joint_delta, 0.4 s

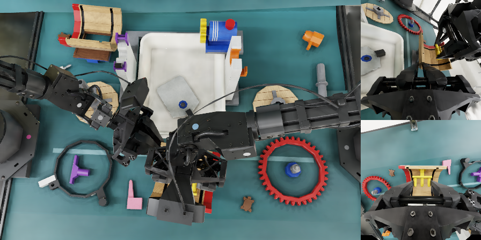R joints 6 25 -8 15 70 -81, -98 3 108, -24 1 -97, 15 99 -2, 52. L joints 12 11 52 53 -44 -59, -27 53 78, -39 -82 -42, -85 14 51, 8. Camera -176 0 785, 30 2 -95, 3 -100 -1

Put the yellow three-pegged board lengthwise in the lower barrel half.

R505504500500493506489 L500500500500500500492
